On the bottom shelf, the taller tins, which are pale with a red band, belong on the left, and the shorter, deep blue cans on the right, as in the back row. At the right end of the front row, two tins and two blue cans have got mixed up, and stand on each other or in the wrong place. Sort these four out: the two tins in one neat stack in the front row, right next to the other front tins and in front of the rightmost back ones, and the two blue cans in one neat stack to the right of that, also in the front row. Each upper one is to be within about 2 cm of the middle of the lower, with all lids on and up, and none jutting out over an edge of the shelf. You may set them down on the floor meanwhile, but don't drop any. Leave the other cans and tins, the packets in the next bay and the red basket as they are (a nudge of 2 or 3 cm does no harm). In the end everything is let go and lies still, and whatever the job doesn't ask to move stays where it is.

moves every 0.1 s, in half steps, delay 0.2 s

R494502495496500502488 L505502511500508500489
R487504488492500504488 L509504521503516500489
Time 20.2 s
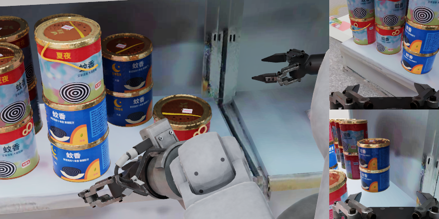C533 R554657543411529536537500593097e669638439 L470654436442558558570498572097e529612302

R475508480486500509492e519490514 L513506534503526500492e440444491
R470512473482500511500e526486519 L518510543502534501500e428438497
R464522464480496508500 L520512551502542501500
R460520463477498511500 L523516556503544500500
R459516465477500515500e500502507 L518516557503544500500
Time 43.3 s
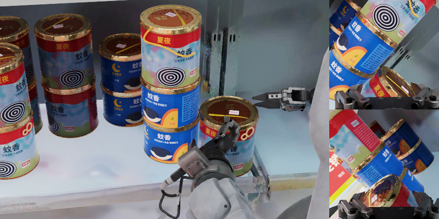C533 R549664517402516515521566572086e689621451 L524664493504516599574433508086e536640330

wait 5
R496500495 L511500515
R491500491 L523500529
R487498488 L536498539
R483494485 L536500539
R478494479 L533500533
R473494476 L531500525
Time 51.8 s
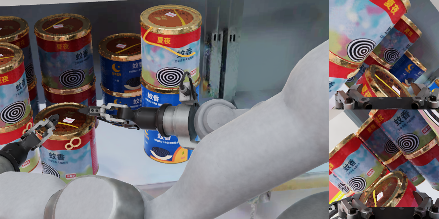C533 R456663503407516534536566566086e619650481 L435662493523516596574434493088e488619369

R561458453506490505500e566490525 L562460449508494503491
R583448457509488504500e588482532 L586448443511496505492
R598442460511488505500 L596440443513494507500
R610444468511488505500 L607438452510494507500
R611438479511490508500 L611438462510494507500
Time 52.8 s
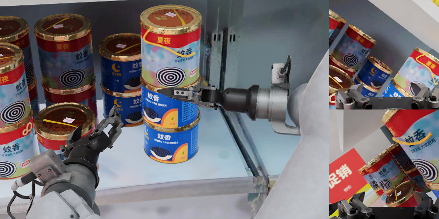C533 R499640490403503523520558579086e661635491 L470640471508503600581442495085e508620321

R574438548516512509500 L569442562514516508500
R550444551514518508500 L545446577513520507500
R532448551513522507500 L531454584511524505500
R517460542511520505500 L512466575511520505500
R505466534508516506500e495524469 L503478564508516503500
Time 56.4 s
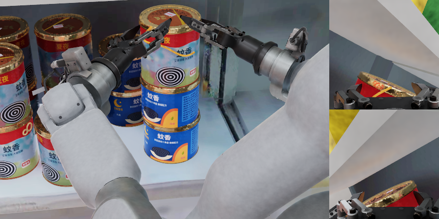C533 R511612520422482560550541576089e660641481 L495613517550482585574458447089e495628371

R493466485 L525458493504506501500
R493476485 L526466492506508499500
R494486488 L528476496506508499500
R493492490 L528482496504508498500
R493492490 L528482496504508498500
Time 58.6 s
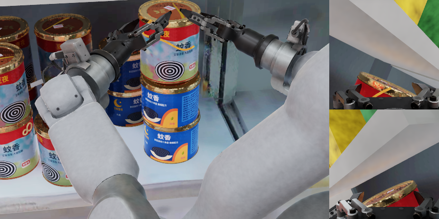C533 R511608519422482559549541577089e659641481 L495609517550483585574458447089e494627371

R483494483 L531486495504508498500
R470494476502494501500 L532484493504510498500
R452494468502490501500 L511484485504508498500
R438494463500488500500 L496482478506506499500
R420492454499486502500 L477478471506504499500
R409490449499484502500 L465476467504502498500
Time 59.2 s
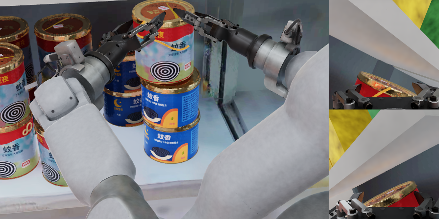C533 R506608518421481559549540578090e654643481 L490609516549482586575458449090e493626370

R402492444500482500500 L457476467503500500500
R401494443500482500500e419524486 L458480469504500501500
R408498446499482502500e428518490 L464484471506500499500
R416502446499482502500 L470488476504500498500
R428508450500482500500 L481492481504502498500
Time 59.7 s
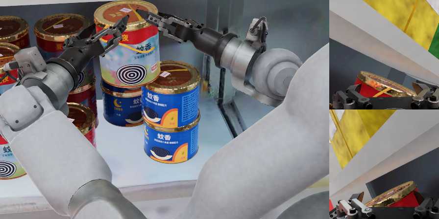C533 R486605512417481553542540581090e636649481 L471608508542482589579458455090e490623365

R434510452500482500500 L489492485506502499500
R440518454500482500500 L494502488506502499500
R442524453499482502500e468496521 L498508489504502501500
R436538451499482502500e465494524 L491522489503500500500
R427546447501480498500 L485532487506498499500
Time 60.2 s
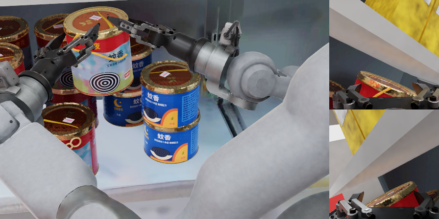C533 R472608507413481545535541584090e625650482 L458610502535482592582458461090e489622364

R430550447501480498500 L487538488504498498500
R434544447500482500500 L491534491504500498500
R442536451500484500500 L500528497506502499500
R448532452500484500500e464492519 L504524501506504499500
R458524455500486503500e471490523 L514516505503506500500
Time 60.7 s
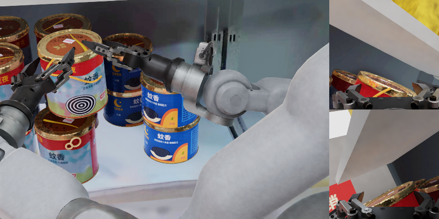C533 R459619503409481537527541587090e618649485 L444622497525482595585458469090e490622363

R465520453503486502500 L520512510504508501500
R477520461502490501500 L523508509504508501500
R486518468500492500500 L523506509503506500500
R491514471500494497500e495494514 L523502506503506500500
R496518478e499492519 L519506504501504498500
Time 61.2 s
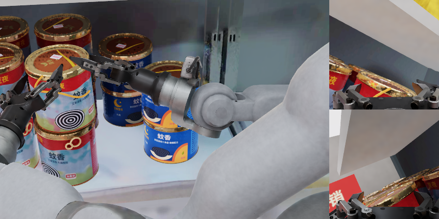C533 R453627502408481533523541588090e613647489 L439629495522483596586458472090e490623366

R496512478 L521506505
R495510476 L523504506
R492508477 L521504505
R493508475 L521504505
R493508475 L521504505
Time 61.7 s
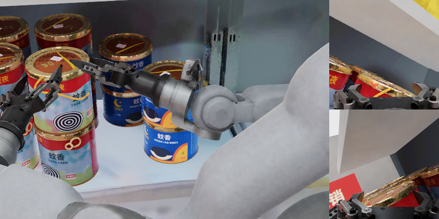C533 R453628502408481533523541588089e613647491 L439629494522482596586458472089e490623366

R493508475 L521504505
R493508475 L521506505
R493508475 L521504505
R493508475 L521504505
R493508475 L521504505
R493508475 L521504505
R493508475 L521504505
R493508475 L521504505
R502508487500496497500 L505504496500504500500
R512510497500498497500 L488502489499502502500
R522506501 L479500485
R529498508 L474494481
R525494496495500496500 L486496472494498495500
R522496479487500493500 L500496466486496492500
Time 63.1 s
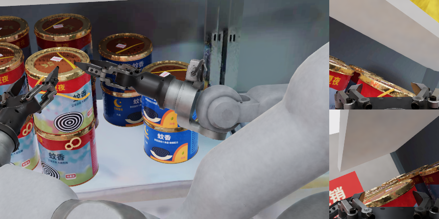C533 R456629501407482532523541588086e616646491 L437629492523482596586458471086e489621365

R529492464480498490500 L518494454480496490500
R536490457475496487500e527502497 L531488451479498488500
R543486457472496487500e531500498 L540486448475500487500
R549486456471494486500 L545490448472498484500
R553490462469494485500 L547490452472498484500
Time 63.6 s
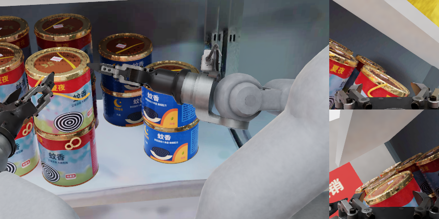C533 R463629495406497533527552581086e622647490 L438629482519497598582445483086e491619348

R552488469472496484500 L551494458472498484500e506446418
R550492475470496483500 L550494462472496484500e500436426
R551492478470496483500 L553504464469498482500
R548492485472496484500 L554506473471500482500
R545494488473496486500 L548500475475498484500e492434460
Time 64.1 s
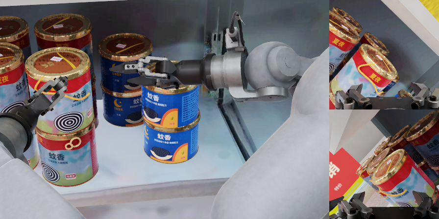C533 R476629486406522525534568565086e629648488 L448628470515521597572430504086e493607327

R540496497479498488500 L539500481478498486500e483420465
R531496498483498490500 L533506485480500490500
R522498501487498493500 L526506492486500492500
R515498503492500494500 L517504493491500496500
R509502501 L510502497
